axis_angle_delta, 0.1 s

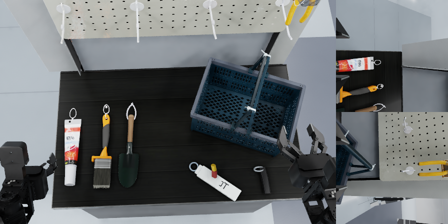R 398 -321 343, 97 6 -23, 6 -100 -1, 59. L 407 295 218, 70 -3 -71, -4 -100 1, 57. Camera 147 -12 1186, 35 -2 -94, -7 -100 0

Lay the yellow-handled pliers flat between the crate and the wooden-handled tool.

right position: 1.6 -0.1 2.5; rotation: 0.00 -1.00 0.00 5.9; gripper: 6.0
left position: 0.1 0.0 0.2; rotation: -0.09 -0.99 0.10 0.4; gripper: 5.8
